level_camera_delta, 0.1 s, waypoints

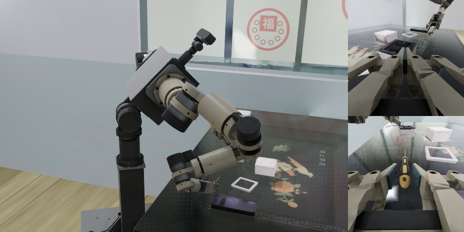R 147 831 1466, 36 46 81, 92 0 -40, 30. L 259 803 1827, 19 27 -94, -98 0 -20, 0. Base. Camera 856, 0 34 94, 100 0 0

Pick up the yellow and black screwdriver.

R500506500500500500499 L500502500500500501500 B500500499
